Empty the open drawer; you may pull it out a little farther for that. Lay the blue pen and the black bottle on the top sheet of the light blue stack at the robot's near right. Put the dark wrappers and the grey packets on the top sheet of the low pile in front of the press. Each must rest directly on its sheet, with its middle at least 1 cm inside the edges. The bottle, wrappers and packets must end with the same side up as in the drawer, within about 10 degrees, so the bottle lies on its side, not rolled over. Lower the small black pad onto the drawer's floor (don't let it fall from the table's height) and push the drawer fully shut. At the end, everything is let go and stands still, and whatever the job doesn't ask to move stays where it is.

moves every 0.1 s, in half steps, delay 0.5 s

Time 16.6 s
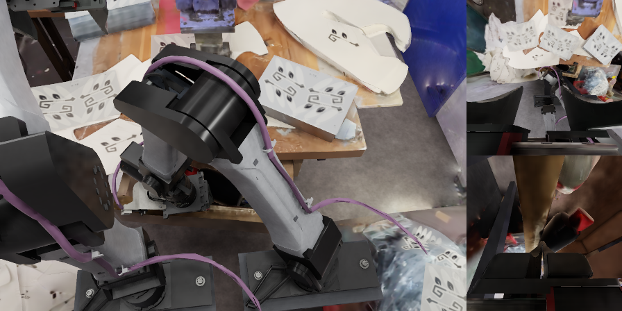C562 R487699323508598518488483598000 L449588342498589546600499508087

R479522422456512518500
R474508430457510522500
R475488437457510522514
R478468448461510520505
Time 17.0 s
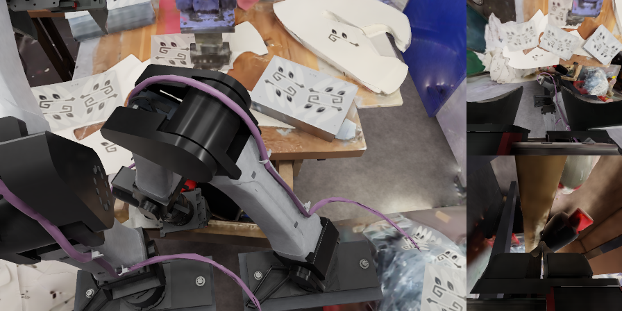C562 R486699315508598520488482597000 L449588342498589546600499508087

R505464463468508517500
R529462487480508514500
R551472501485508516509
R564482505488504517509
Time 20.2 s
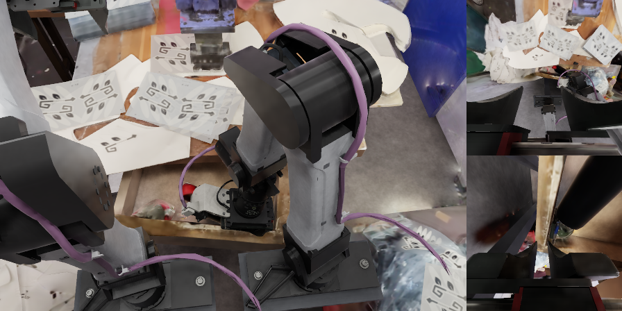C562 R513694306483597485497514599023 L449588342498589546600499508087

R515506508496504486500
R522508505492504484500
R523508507492504482500
R522510510493504481500
R521510512493502481500
R520508506495502485500
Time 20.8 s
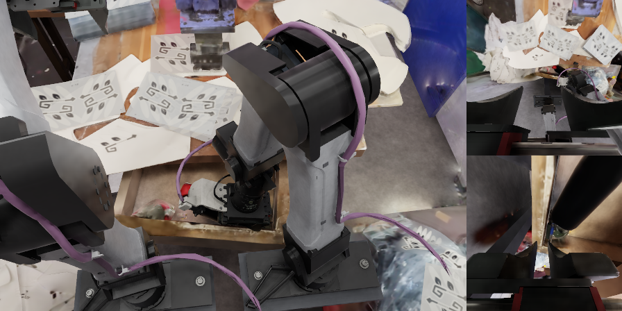C562 R512693309483597485497514599023 L449588342498589546600499508087

R520510506497504484500
R521512503494504483500
R524514504493504481500
R521516501495504485500
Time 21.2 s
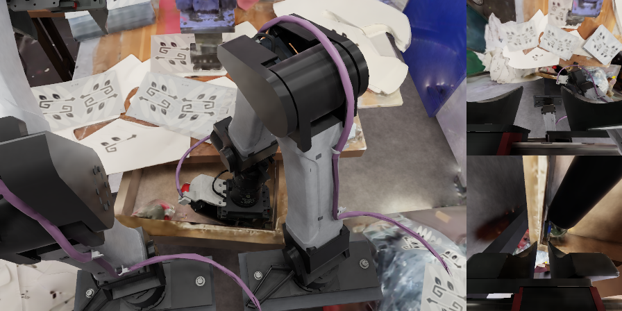C562 R513693311489598482499518598023 L449588342498589546600499508087

R519520498497504488500
R519522493498504490500
R518524492498504492500
R515522493498502492500
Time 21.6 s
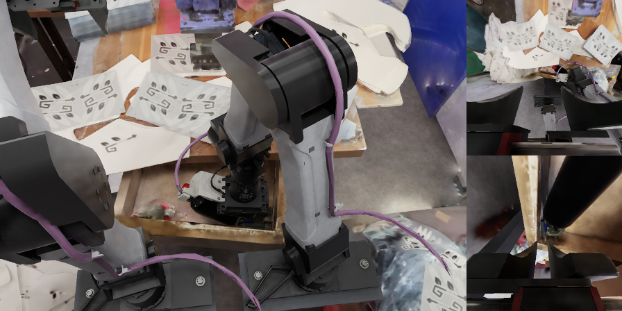C562 R514694313493598481501520598023 L449588342498589546600499508087

R517522490496502491500
R517524490496502491500
R515524493498502492500
R513524494499502494500
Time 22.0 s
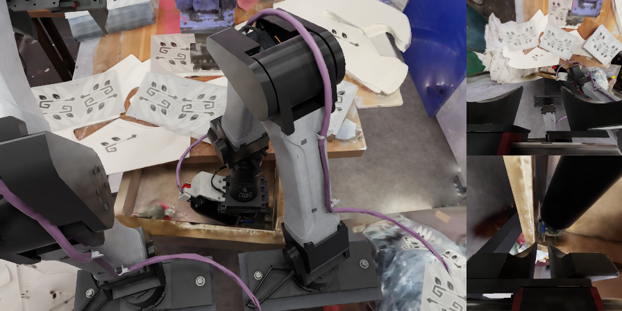C562 R515696314496598480502521598023 L449588342498589546600499508087

R514518487498502492500
R512514479497502493500
R513510472497502493500
R514510469497502493500
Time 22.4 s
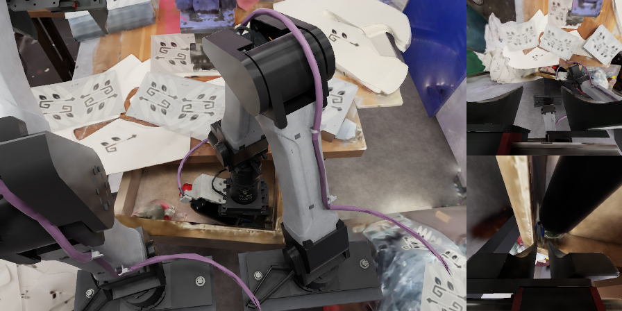C562 R515699314496598479502521598023 L449588342498589546600499508087

R516508459494502492500
R517506455493500490500
R516506453493500490500
R516506453492500493500
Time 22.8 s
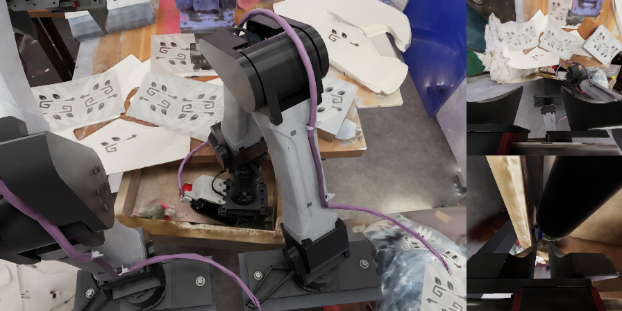C562 R515701315496598481502519598023 L449588342498589546600499508087

R516504449490502493500
R515504442489502494500
R514502440489502494500
R513502439487502495500
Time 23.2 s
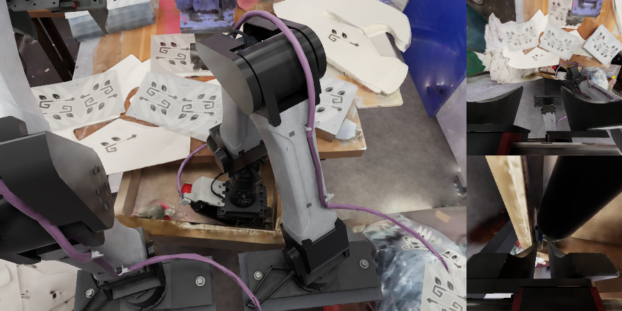C562 R514702314496598483503518598023 L449588342498589546600499508087

R514502445487504495500
R515500451488504497500
R517500455488504497500
R515500456488502497500
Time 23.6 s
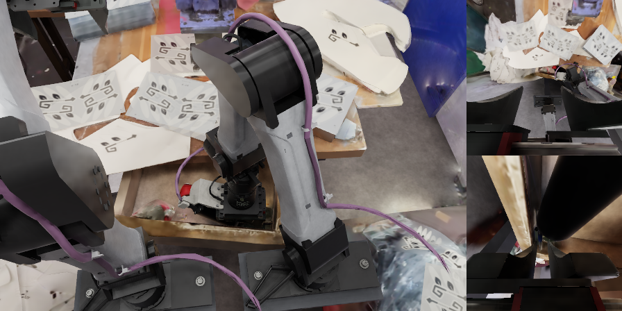C562 R514702313497599485502515599023 L449588342498589546600499508087

R515500456488502497500
R514500458488502497500
R513500465489502496500
R510500478494502496500
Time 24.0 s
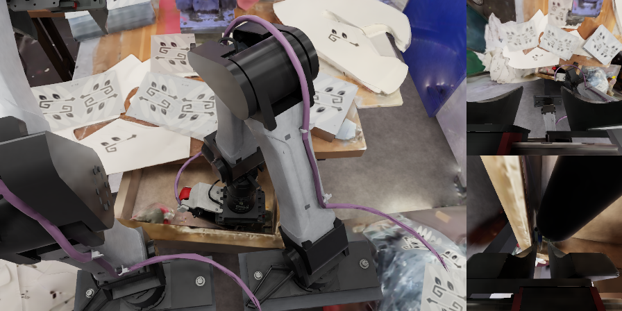C562 R514702312497599485503515599023 L449588342498589546600499508087

R505500491
R504502498
R504502498
R504502498
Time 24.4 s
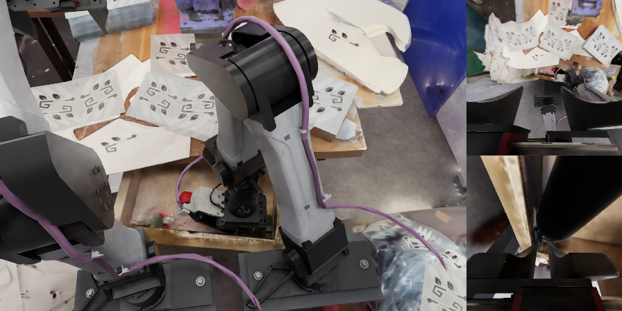C562 R515702308497598482503518598023 L449588342498589546600499508087

R504504498
R504504498499498498477
R504504498499498498477
R500504504500498500491
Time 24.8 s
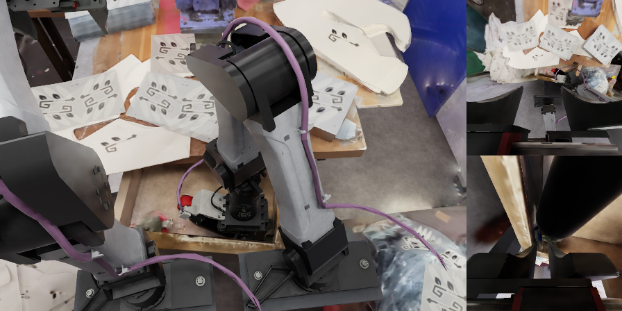C562 R515702306498598480504520598023 L449588342498589546600499508087

R500504509502498499494
R502502508504498498494
R502502510504498498494
R498488514506498499494
R492476521508498503494
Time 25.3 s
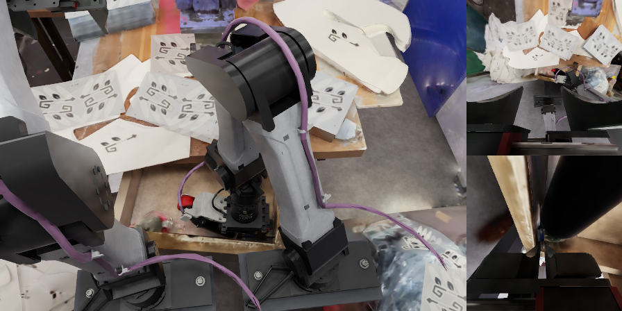C562 R516702305498598478504522597007 L449588342498589546600499508087

R489450529511500504494
R486430535514500507494
R491430524510500502494
R497440517504498500494
R498464514
R487482530511498506494
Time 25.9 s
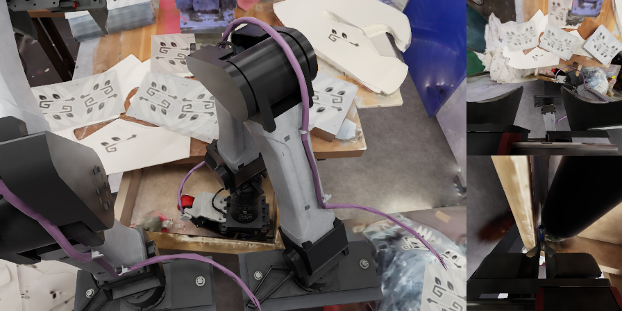C562 R516700304498597477504523597007 L449588342498589546600499508087

R482490537515498508494
R482490537514498507494
R484492536514498507494
R483492534514498507494
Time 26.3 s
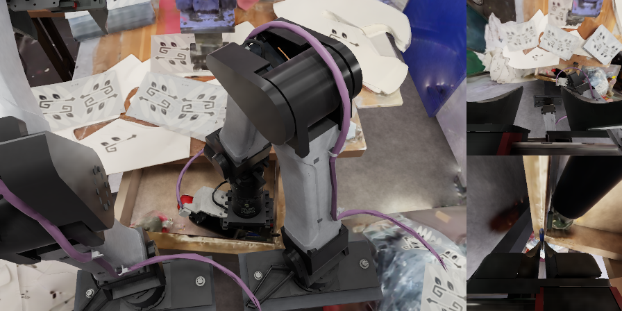C562 R517690302501596473505527596007 L449588342498589546600499508087

R486494531511498506494
R489496525508500503494
R495498513
R499500507
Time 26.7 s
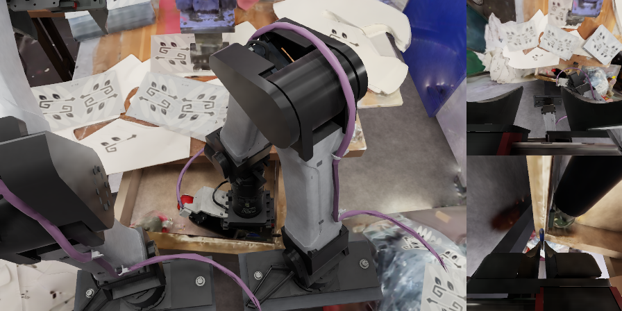C562 R517689302501596473505527596007 L449588342498589546600499508087

hold
hold
hold
hold
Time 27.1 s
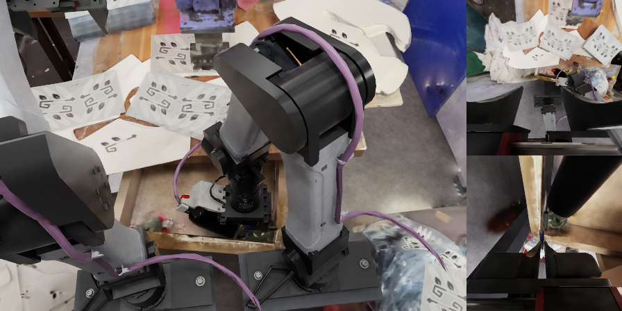C562 R516689305500597478503522597007 L449588342498589546600499508087

R495486509503502503494
R493470519506502504494
R505446540508506503494
R518432558507510501494
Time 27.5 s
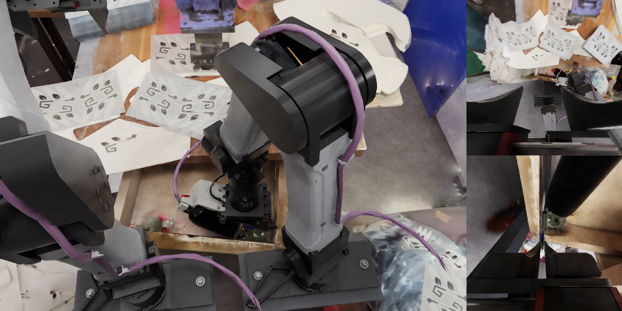C562 R516688306500598478504522598007 L449588342498589546600499508087

R538426582508512498494 L507510501497508503500
R550424598509512496494 L513520500494516507500
R561430613508510494494 L524534500490526511500
R564436623511510495494 L529540500489534514500
R566442628511510495494 L535550499488546517492
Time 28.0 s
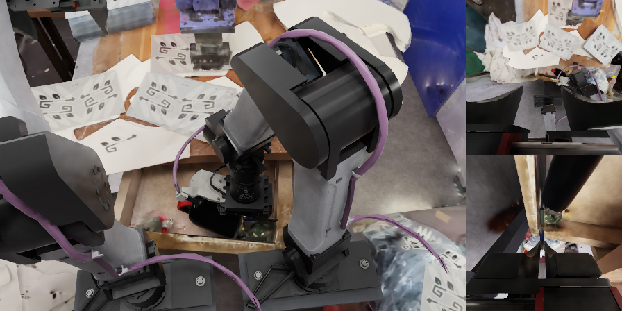C562 R516682309498598480507520598007 L449588342498589546600499508087

R569452625506512493494 L540558497487556519492
R570460622504512494494 L546564494486564522490
R569462625504514494494 L546564494486568522495
R567468621505516496494 L545566492488570521493
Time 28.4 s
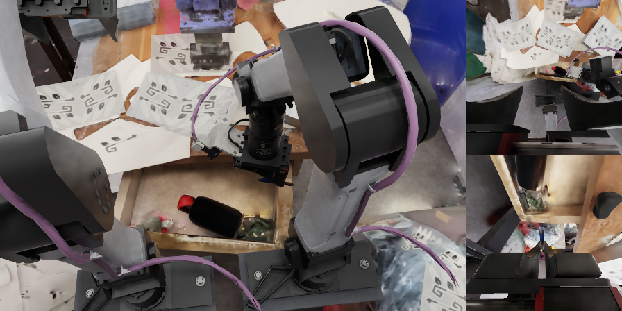C562 R524669326497599485520515597007 L452592343500591542600500500087

R563472621505516496494 L544566495489572518495
R559482612504516498494 L546568494490574516493
R556492606502516499494 L547568496490576511495
R545510583500514500494 L547570496489576510493
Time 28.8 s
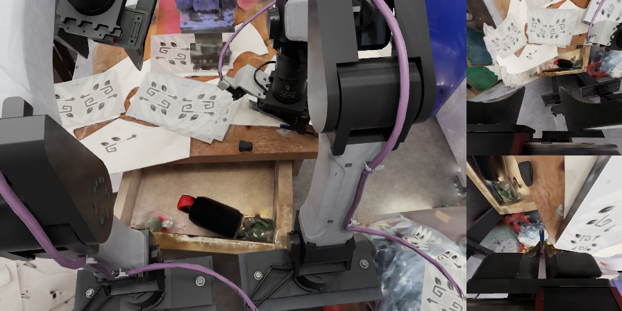C562 R536658349498600493530507595007 L460604343504595532595506471076

R535526565497512499494 L547574498488576508495
R517548532496508500494 L552580498486578504493
R507566515494506501494 L556582496485580500495
R499576498492504502494 L561584498488580497493
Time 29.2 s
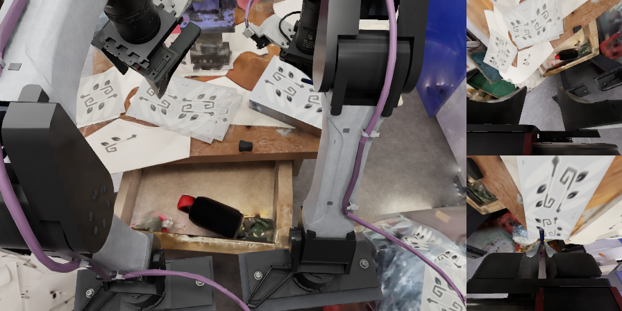C562 R547651370499600499540501592007 L468616342507597523578509438068

R496584486487504501494 L568588499489580494495
R495584476486504502494 L580596501488578492493
R496576473485504500494 L587604502487574491495
R494558474486504502494 L596606506489562490500
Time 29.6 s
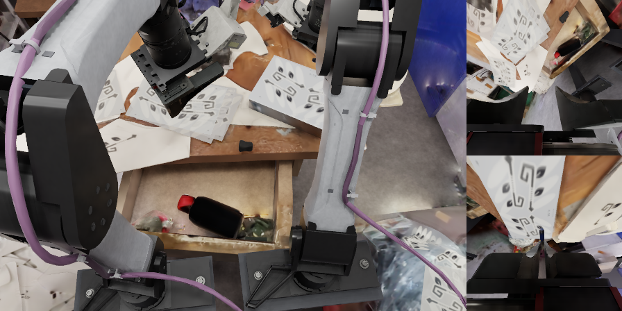C562 R553652382500600503544497590007 L476628342509599513548508413060

R495546476486504502494 L598606507491550491500
R496540478487504501494 L592592508492532493500
R496540478487504501494 L582580506491518495500
R496540478487504501522 L562558504494508496500
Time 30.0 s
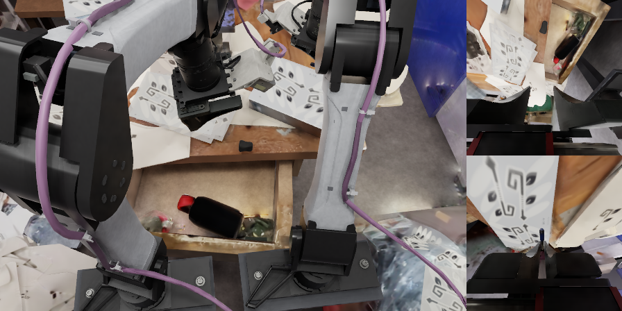C562 R553659384500600505544495589007 L487643344513599504511503401051

R496540478487504501522 L553536510497502495500
R495534480487502501516 L537510514501498493500
R497520488494502501500 L527500512501498493500
R497506495 L519496509499498494500
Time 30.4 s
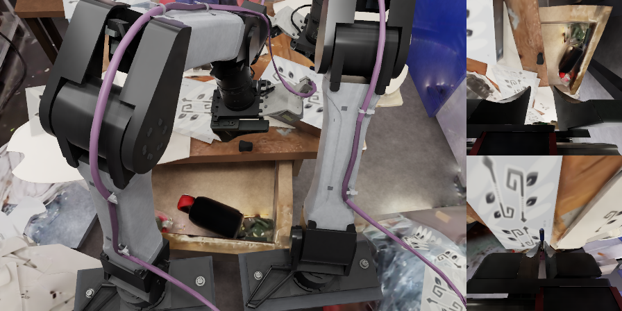C562 R553660384500600504545496589007 L501660347515599497486500401050

L519496507499498494500
R499496503 L519498507499498494500
R499496503 L517498503
R499496503 L514498502
